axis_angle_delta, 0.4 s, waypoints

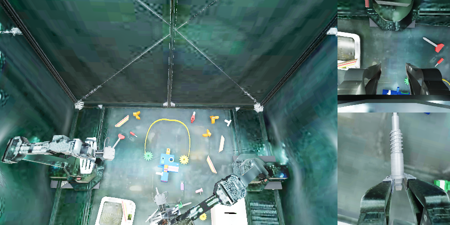R -191 32 54, 44 16 -88, 30 -95 -2, 9. L 1 336 276, 1 -8 -100, 100 2 1, 40. Camera -226 20 1231, 44 -2 -90, 1 -100 2

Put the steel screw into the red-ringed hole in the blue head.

right position: 0.0 0.8 1.0; rotation: 0.18 -0.05 -0.98 12.7; gripper: 0.0
left position: 0.0 0.0 0.0; rotation: -0.24 -0.29 0.93 0.1; gripper: 4.1
